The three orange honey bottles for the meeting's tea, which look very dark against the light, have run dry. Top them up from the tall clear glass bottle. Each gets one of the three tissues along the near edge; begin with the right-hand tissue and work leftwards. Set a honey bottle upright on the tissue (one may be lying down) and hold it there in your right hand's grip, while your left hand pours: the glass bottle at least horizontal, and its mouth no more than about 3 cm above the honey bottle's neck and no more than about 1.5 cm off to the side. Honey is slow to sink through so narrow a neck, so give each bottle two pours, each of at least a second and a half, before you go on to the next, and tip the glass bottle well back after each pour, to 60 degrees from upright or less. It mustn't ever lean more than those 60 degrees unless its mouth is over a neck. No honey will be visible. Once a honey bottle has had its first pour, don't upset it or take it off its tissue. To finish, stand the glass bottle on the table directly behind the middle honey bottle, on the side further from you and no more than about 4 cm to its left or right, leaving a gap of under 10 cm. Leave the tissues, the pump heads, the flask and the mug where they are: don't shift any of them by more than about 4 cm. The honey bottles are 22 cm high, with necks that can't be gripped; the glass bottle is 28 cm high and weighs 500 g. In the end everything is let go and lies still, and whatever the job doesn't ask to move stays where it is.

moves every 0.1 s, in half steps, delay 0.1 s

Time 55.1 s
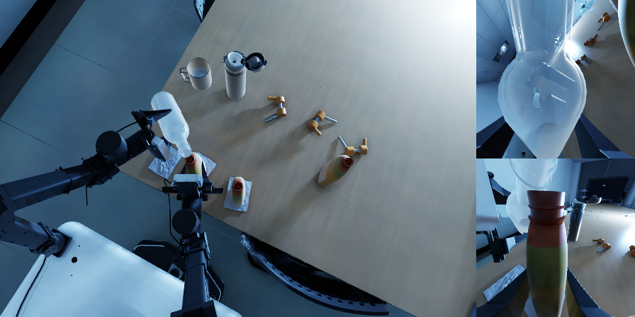C576 R465711299501514599600501499041 L454695331580508560524587457072

R496504500 L489452515539498521490
R496504500 L490452513538498523490
R498504499 L493450510539498521490
R498504499 L495448507539498521490
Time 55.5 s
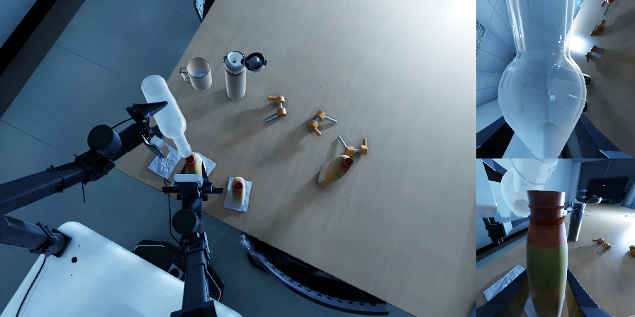C576 R465711299501514599600501499041 L453685332579503561512597479072

R496504500 L497450503539498521490
R496504500 L498448499539498521490
R496504498 L498458499532498518490
R496506498 L499468497524498515490
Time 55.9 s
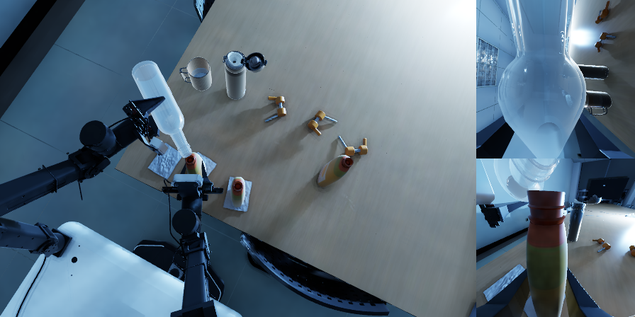C576 R465711299501514599600501499041 L453675332579499562500600501072

R498504499 L501484498514498508490
R496504498 L500494500507498505490
R496504498
R498504499 L499496502
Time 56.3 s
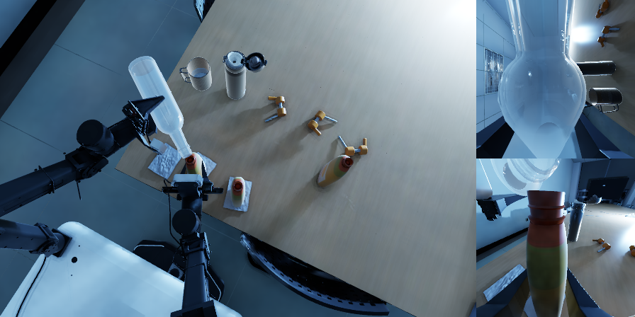C576 R465711299501514599600501499041 L454674331579499561496600506072

R496504498 L499494502
R496504498 L497494501
R496504498 L497494503
R498504499 L497494503
R496504498 L497496501
R496504500 L497494501
R497504501 L497494503
R496504498 L498496504
R496504498 L499496502
R496504500 L497496501
R496504500 L498496504
R498504499 L498496504
R498504499 L497496501
R496504498 L497496503
R496504500 L498496504
R496504498 L498496504
R498504499 L497496503
R496504500 L497496503
R496504498 L499496502
R498504499 L499496502
R498504499 L497496503
R496504498 L498496504
R496504498 L498496504
R496504498 L498496504
R498504499 L498498504
R498504499 L498498504
R496504500 L498496504
R496504500 L498496504
R498504499 L498498504
R498504499
R496504500 L497498503
R496504500 L497498503
R498504499
R498504499
R496504500
R496504500 L498506504495498496490
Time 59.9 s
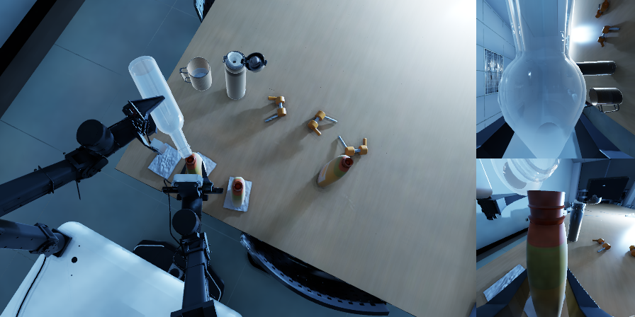C576 R465711299501514599600501499041 L454674331579499561496600507072

R496504498 L498516504490498493490
R498504499 L498532504478500486490
R497504501 L500550504468500482490
R496504500 L504562502461502479490
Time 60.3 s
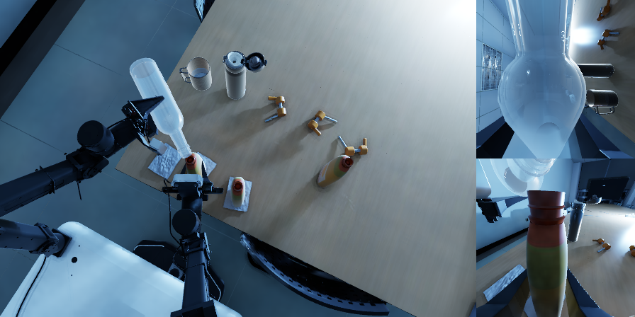C576 R465711299501514599600501499041 L453679332579500561504600494072

R496504498 L503564499459502478490
R498504499 L504558495459500478490
R497504501 L507554490460500477490
R496504500 L510552487458500476490
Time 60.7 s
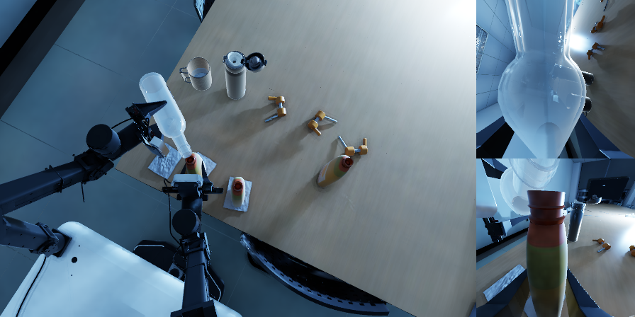C576 R465711299501514599600501499041 L453689332579505561516595472072

R498504499 L513554484458502476490
R498504499 L512548481459502478490
R496504498 L513544479461502479490
R496504500 L511532483470500483490
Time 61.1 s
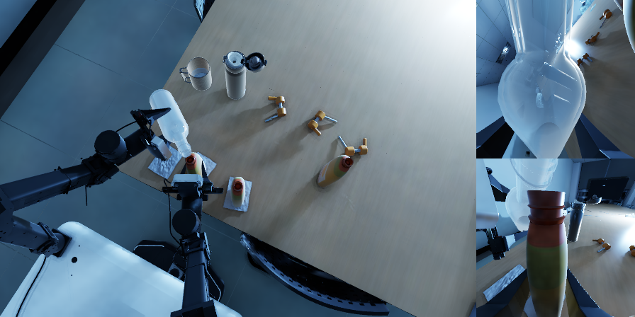C576 R465711299501514599600501499041 L455699329580510559528581448072

R497504501 L508524486478500486490
R496504498 L501510498493500495490
R496504498 L495498507507498503490
R497504501 L491484516521498511490
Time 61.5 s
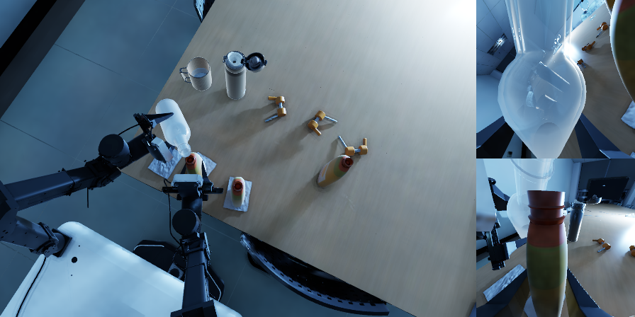C576 R465711299501514599600501499041 L456700328581510558529579446072

R497504501 L489472521530498517490
R496504498 L486458522537498520490
R498504499 L489450517539498521490
R497504501 L493448512541500522490
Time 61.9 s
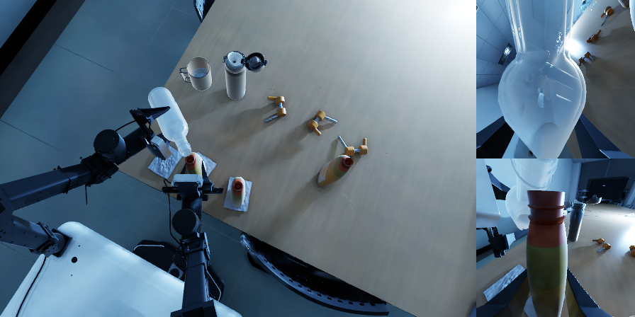C576 R465711299501514599600501499041 L453693332579506561521590463072

R496504500 L493450510540500523490
R496504498 L495450507538500523490
R498504499 L496448505538500523490
R497504501 L500450500538500523490
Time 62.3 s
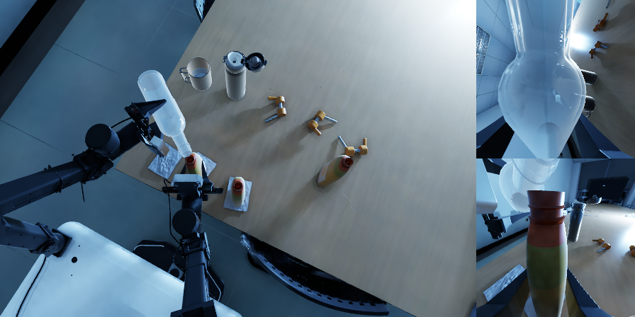C576 R465711299501514599600501499041 L453682332578502562508599487072

R497504501 L502452496536500522490
R496504498 L502464496528500516490
R496504498 L502474496519500512490
R498504499 L503488497510500507490
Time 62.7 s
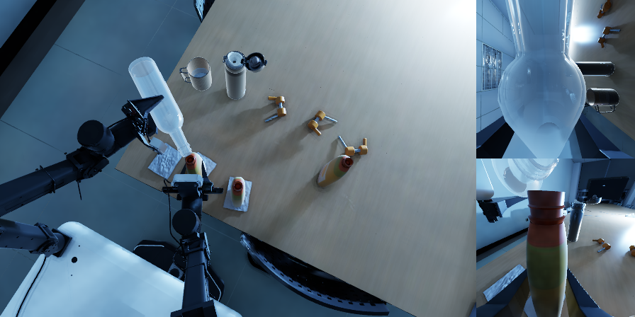C576 R465711299501514599600501499041 L453674332578498562498600505072

R498504499 L503496499
R496504500
R496504500
R498504499
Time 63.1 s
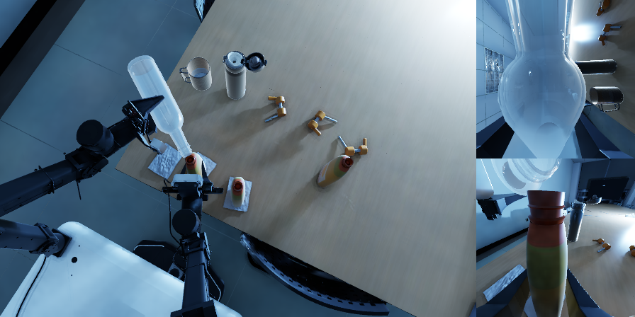C576 R465711299501514599600501499041 L453673332578498562497600508072

R498504499
R496504500
R496504500
R498504499
R498504499
R497504501
R496504500
R496504498
R498504499
R498504499
R496504500
R496504500
R498504499
R498504499
R496504500
R496504500
R498504499
R498504499
R496504500
R496504500
R498504499
R498504499
R497504501
R498504499
R496504498
R496504500
R497504501
R498504499
R496504498
R496504498
R498504499
R498504499
R496504500
R496504500
R498504499 L500508500494500498490
R498504499 L499514502489500495490
R496504500 L499532502479502489490
R496504500 L499546502469502485490
R498504499 L500556500464502483490
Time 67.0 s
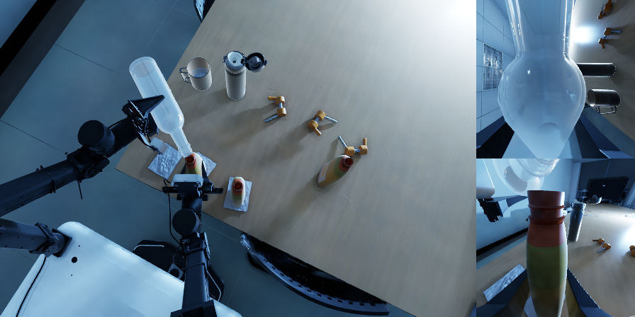C576 R465711299501514599600501499041 L454678332578500562504600495072

R498504499 L501558498462502482490
R496504500 L500554494463502480490
R496504500 L502552490461502479490
R498504499 L505550487461502479490
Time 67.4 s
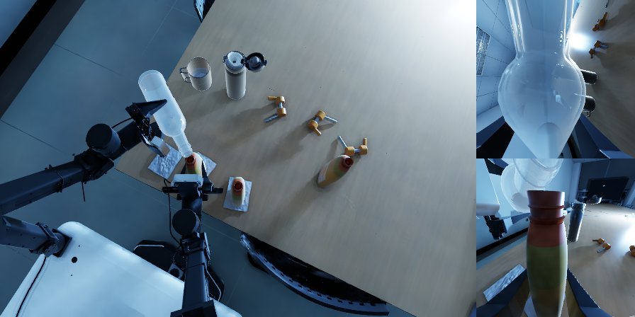C576 R465711299501514599600501499041 L453688332579505562516595473072

R498504499 L509550484461502479490
R496504498 L510548481461502479490
R496504498 L509546480463502480490
R497504501 L505538483468500484490
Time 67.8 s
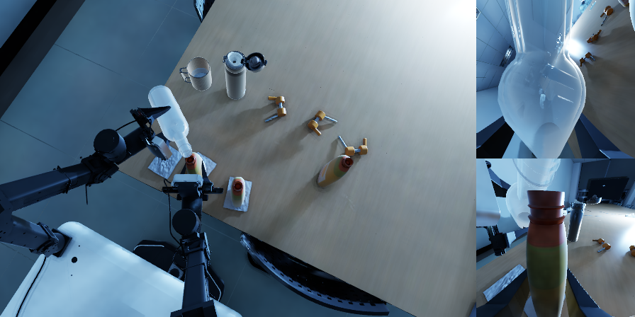C576 R465711299501514599600501499041 L455696330580508560525586455072

R497504501 L504530484473500486490
R496504498 L503522488479500489490
R496504498 L502518490484500491490
R498504499 L500514494491500496490
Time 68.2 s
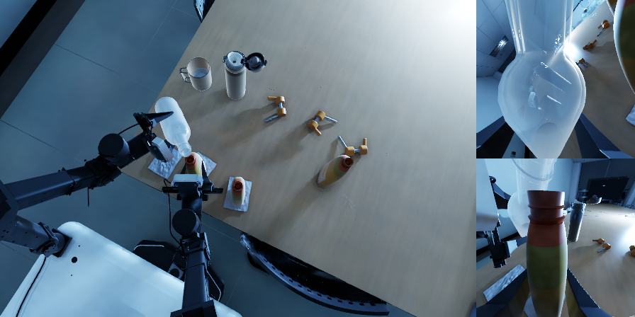C576 R465711299501514599600501499041 L456700328581509558531577445072

R498504499 L499510497494500500490
R496504500 L496508498
R496504500 L496510498
R498504499 L496510498
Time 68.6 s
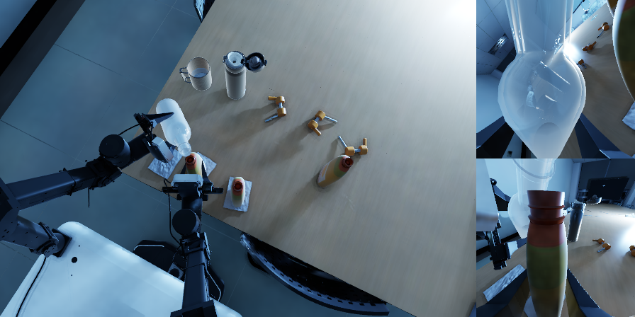C576 R465711299501514599600501499041 L456700328581510558532576443072

R498504499 L496508498
R496504500 L497508497
R496504498 L497510497
R498504499 L496510498
R497504501 L496510498
R496504500 L496510498
R496504498 L496510498
R498504499 L496508498
R498504499 L499508497
R498504499 L499506497
R496504498 L498504499
R496504498 L498504499
R497504501 L499504497
R498504499 L499504497
R496504498 L498504499
R496504500 L498504499
R497504501 L498504499
R498504499 L498504499
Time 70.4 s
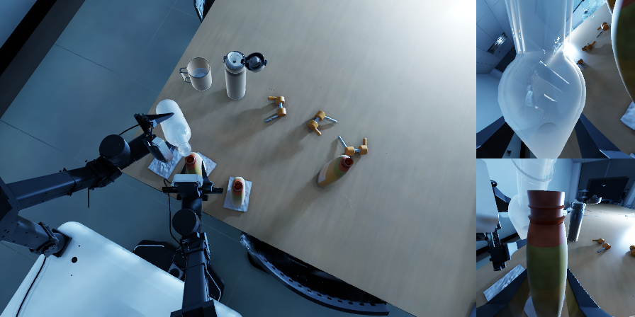C576 R465711299501514599600501499041 L456701327581510558532576443072

R498504499
R496504500
R496504500
R498504499
R498504499498498499533 L490500509
R496504500498498499533 L477500519498504499490
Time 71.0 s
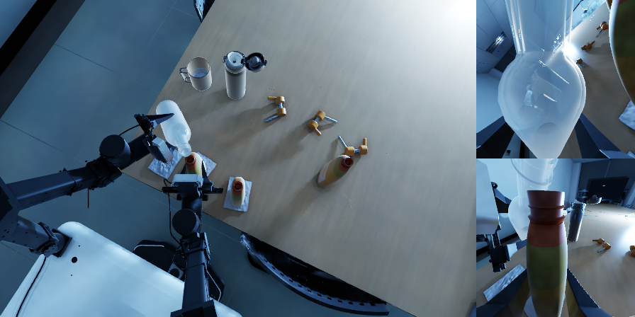C576 R464714298500517598600501500055 L455702328581511557531575442072

R497500501500498500527 L454500537494506498490
R502470505509502504507 L440500549493508497490
R503460488514502504500 L434502553493510495490
R504460471514502504500 L436502549493512497490
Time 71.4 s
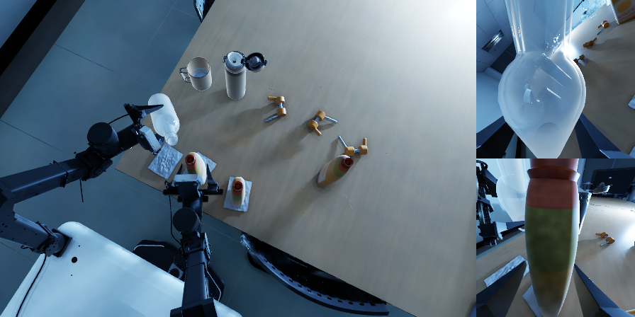C576 R464718296499522598600500501072 L444703337583512555531572438072

R503450441516502504500 L439500548493514497490
R506442418516504504500 L439506548491514496490
R528444403517510505500 L445510542490512498490
R551452400517516505500 L456510533492512499490
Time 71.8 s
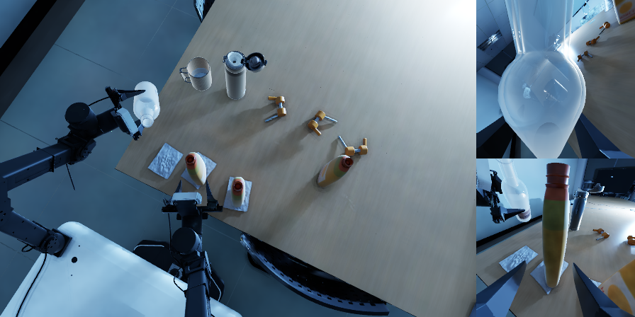C576 R466715277499522598600499501072 L430703349586512550529568433072

R578456409518522503500 L471506522494510500490
R589456418518522503500 L482506512494510500490
R608458439519522501500 L494506504496506500490
R621462456515522500500 L501508498
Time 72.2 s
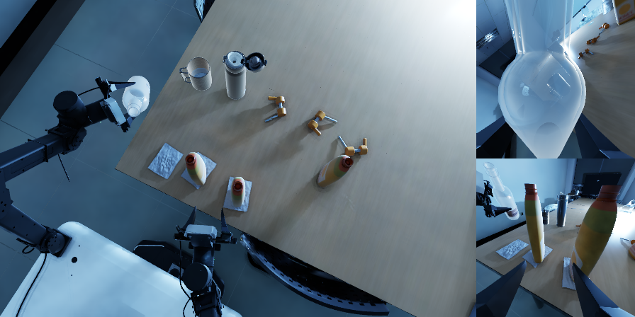C576 R485713262513518598599500487072 L426703352588512547528566431072

R624464474514518497500 L503506497
R623464487514516497500 L503506497
R621462501513516495500 L505506498
R622456508513516495500 L505506498
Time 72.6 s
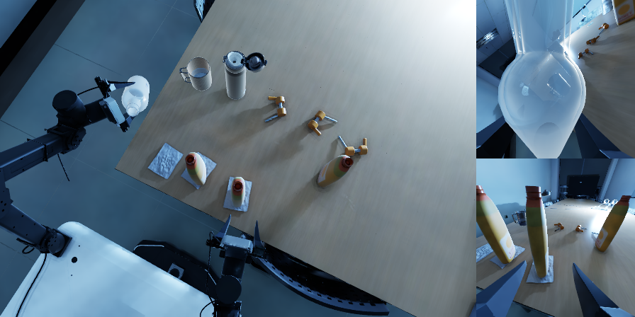C576 R510713259525519595597501474072 L426703352588512547528566431072

R623450524516516494500 L503506497
R623448532517514492500 L503506499
R623448539517514490500 L503506499
R623446539517514490500 L503506497
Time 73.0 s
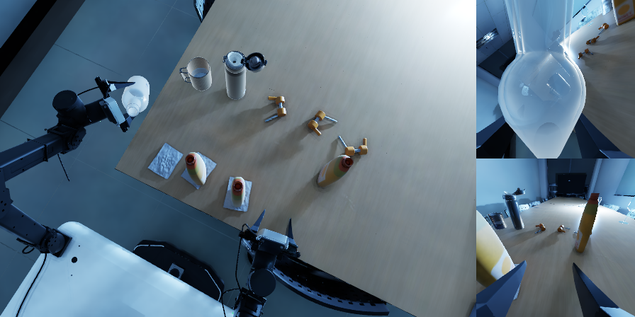C576 R531712264534518592594502465072 L426703352588512547528566431072

R620446540515514489500 L503506499
R616448538515514489500 L503506499
R593454537514512488500 L503506497
R573458533512508488500 L505506498
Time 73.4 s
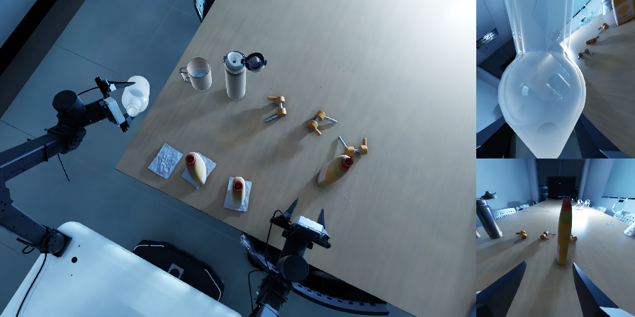C576 R553710272542516589590502457072 L426703352588512547528566431072

R548458531511504489500 L503506499
R532462527511504489500 L503506499
R517464516510502491500 L503506499
R510462507510502491500 L503506499
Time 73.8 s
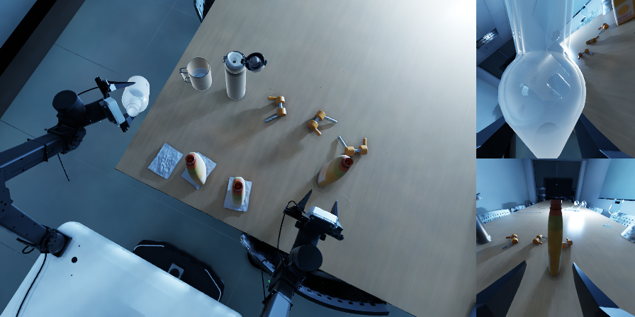C576 R558710276543515589590502456072 L426703352588512547528566430072

R509460504511502489500 L503506499
R507460503511504489500 L503506499
R507460503511504489500
R507460503511502489500
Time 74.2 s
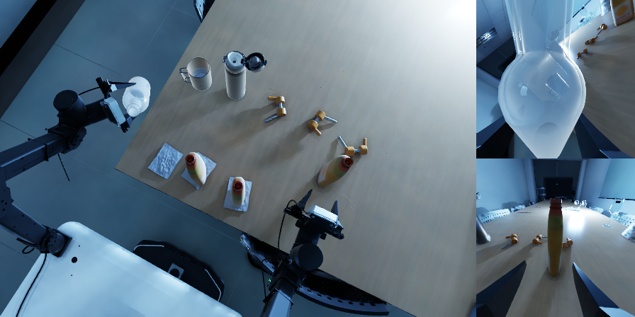C576 R558710277543515589590502457072 L426704351588513546527566430072

R510460502511502489500
R508460501511504489500
R507458503511502489500
R510458502511502489500
R508460501511504489500
R507460503511502489500
R508460501511504489500
R508460501511504489500
R508460501511504489500
R508460501511502489500
R508460501511502489500
R508460501511502489500
R508460501511502489500
R508460501511502489500
R507460503511502489500
R507460503511502489500
R506466500508502492500
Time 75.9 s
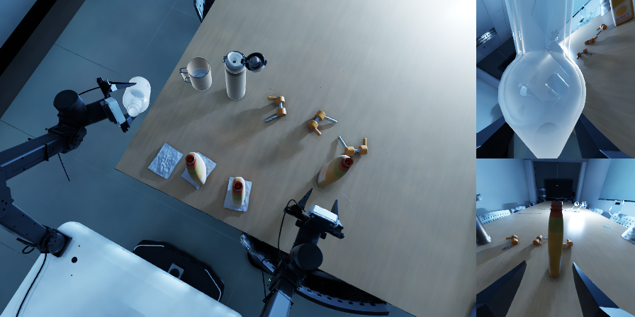C576 R558709277543513589590502457072 L426704351588513546527566429072

R506470500508502492500
R506472500508502492500
R515472515508502492500
R524472532508502492500
R538474553507502494500
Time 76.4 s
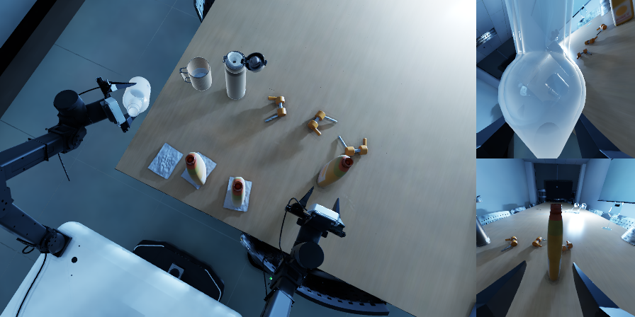C576 R561708281543512590590501457072 L426704351588513546527566429072

R547478568506502496500
R547482570504502495500
R539484566504502495500
R530482552504502495500
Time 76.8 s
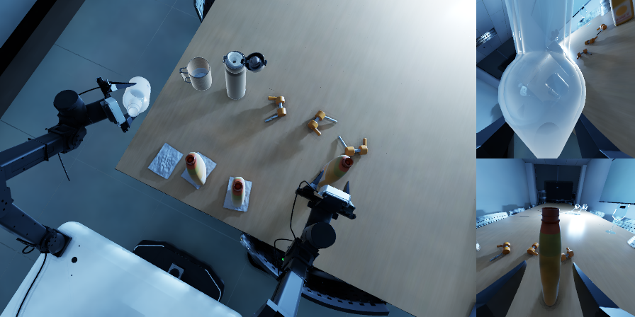C576 R568708293542512590590501457072 L426704351588513546527566429072

R523480538506502496500
R519478527507504494500
R515478521507504494500
R510478513504502495500
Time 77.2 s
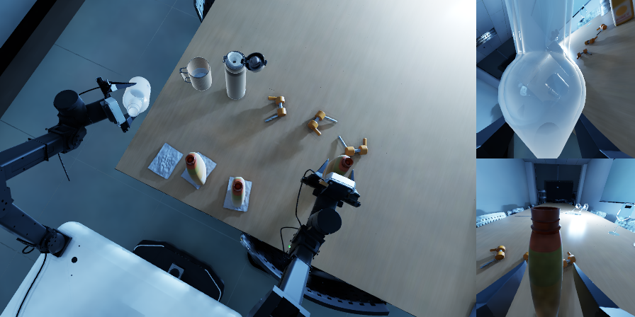C576 R571709299542512590590501457072 L426704351588513546527566429072

R507476505504502495500
R506476502507502494500
R506474500507504494500
R506474500507502494500
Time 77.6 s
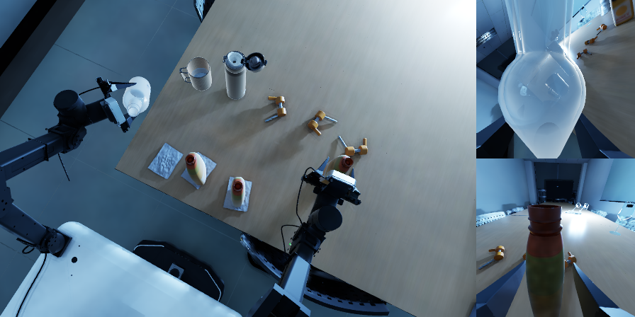C576 R572710300542513590590501457072 L426704351588513546527566429072

R506472500507502494500
R504472502507502494500
R504472502507502494500
R506472500507502494500
R506472500507502494500
R504472502507502494500
R504472502507502494500
R506472500507502494500
R506472500507504494500
R504472502507502494500
R504474500507502494500
R504472502507502494500
R504472502507502494500
R504472500507502494500
R504472502507502494500
R506472500507502494500
R504472500507502494500
R504472502507502494500
R504472502507502494500
R506472500507502494500
R506472500507502494460
R504472502507502494460
R504472502507502494460
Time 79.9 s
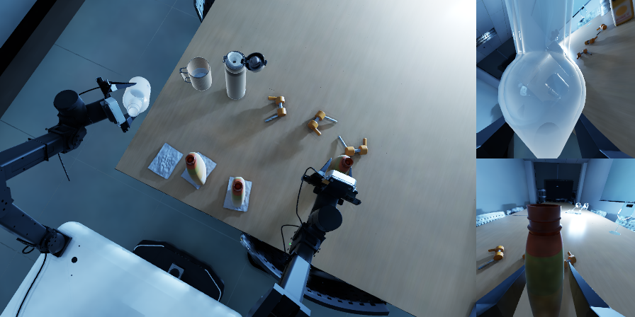C576 R572710300542513590590501457039 L426704351588513546527566429072

R506472500507504494462
R504474500507502494463
R504474500507502494464
R504472500507502494464
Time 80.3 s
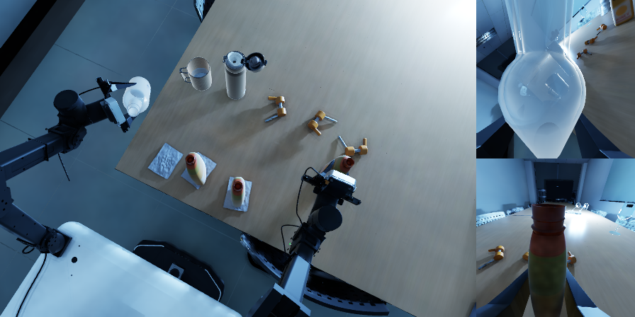C576 R572710300542513590590501457038 L426704351588513546527566429072

R506472500507502494490
R506474500507502494490
R504474502507502494490
R504472502507502494490
R502454501507502494490
R502436501507502494490
R471412512507500494490
R442388523509498493490
R412384534509494493490
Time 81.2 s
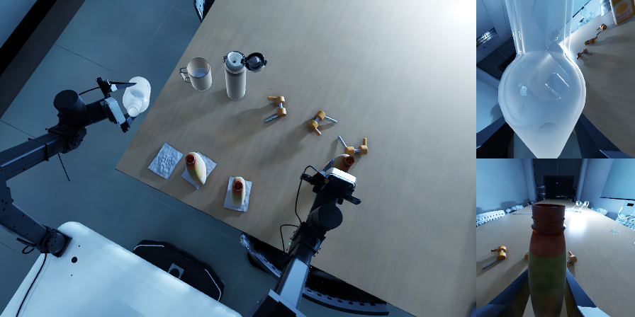C576 R566703302541516590591502458038 L426704351588513546527566429072

R402396537509494495490
R400410536508496497490
R398412535507496499490
R397410533509498499490
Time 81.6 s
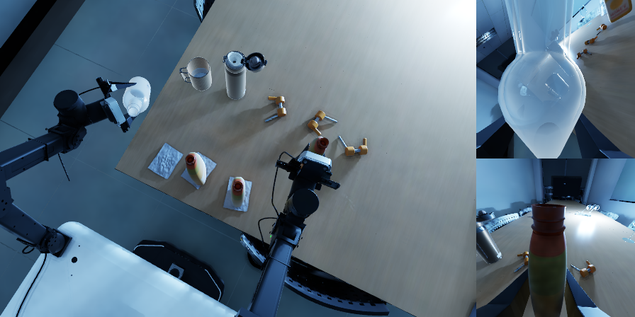C576 R545692310535518592594501465038 L426704351588513546527566429072

R398408531510498498490
R396414530512498498490
R397416528511498500490
R394422529513500501490
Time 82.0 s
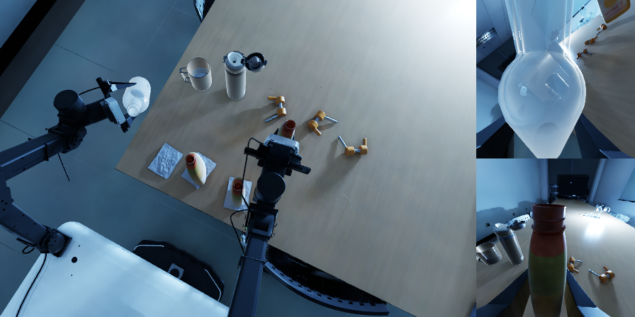C576 R522684317530519593595501469038 L426704351588513546527566429072

R394426531513502501490
R391436532514502502490
R393450533514502502490
R392458530514504502490
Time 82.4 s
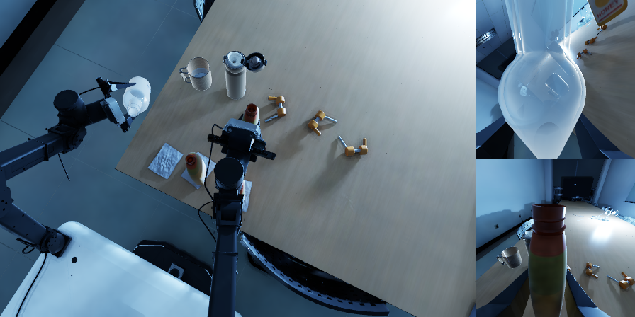C576 R496678324527518595596501472038 L426704351588513546527566429072

R391456526516504503490
R389454516518506503490
R388454507518506503490
R389458490516506504490
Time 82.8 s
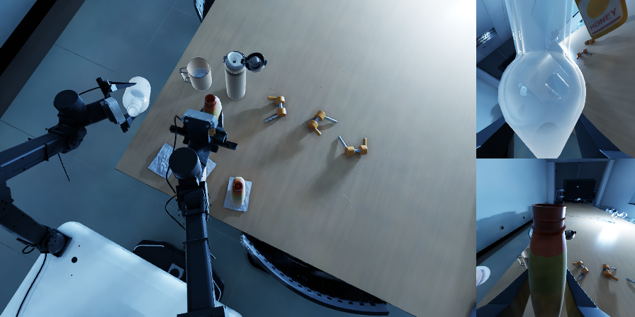C576 R475677328527515595596501473038 L426704351588513546527566429072

R390462477514504504490
R396478463512500503490
R401494456509496504490
R414518453507490503490
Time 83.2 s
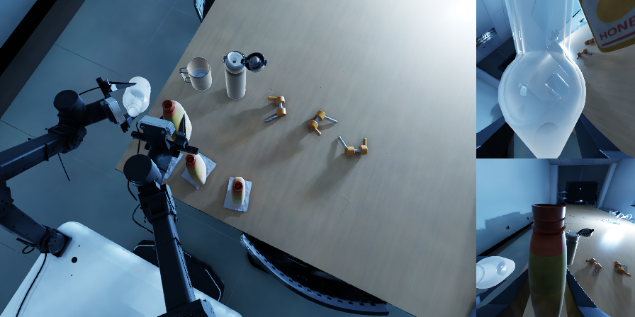C576 R451681322523515596597499476038 L426704351588513546527566429072

R421528449509486504490
R439542455511486505490
R448546463513486505490
R468538478514490508490
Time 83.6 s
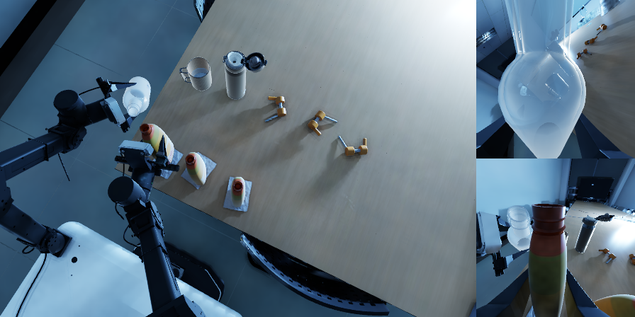C576 R437698312513518598599497488038 L426704351588513546527566429072

R482534490514494508490
R494520500512498507490
R497504501512500507490
R498488504514502508490
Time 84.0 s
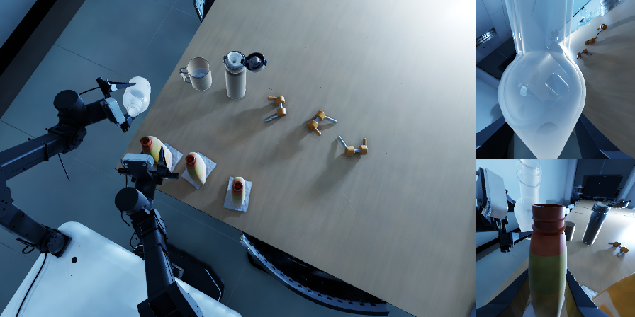C576 R435709310509517598600499491038 L426704351588513546527566429072

R498492504512502507490
R499500502509502504490
R500506500506502502490
R500506500
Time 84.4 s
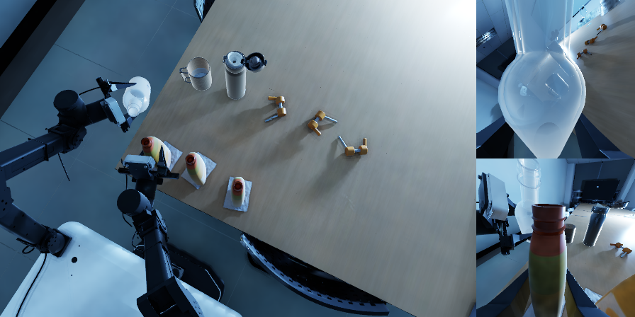C576 R435709310509513599600501491038 L426704351588513546527566429072

R502504501
R503504499
R503504499
R502504501
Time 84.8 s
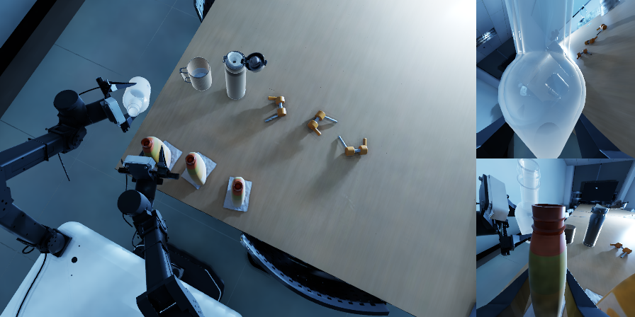C576 R435709310509512599600501490038 L426704351588513546527566429072

R502504501
R502504501
R502504501
R502504501
R503504499
R503504499
hold
R500504500
R501504498
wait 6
L507500483
L514502467
L522498444510500502490
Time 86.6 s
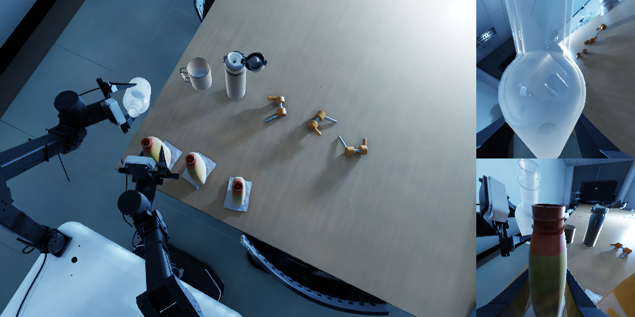C576 R435709310509512599600501490038 L428705347588514545526565429072

L525488435520500504490
L513474464531498509490
L501466498538496512490
L487460521544494514490
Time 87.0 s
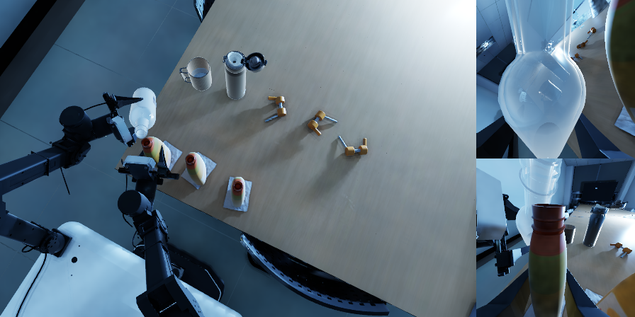C576 R435709310509512599600502490038 L432702340589512544521575437072

L485456526544494514490
L487448525544496514490
L491446522544496514490
L490446518544496514490
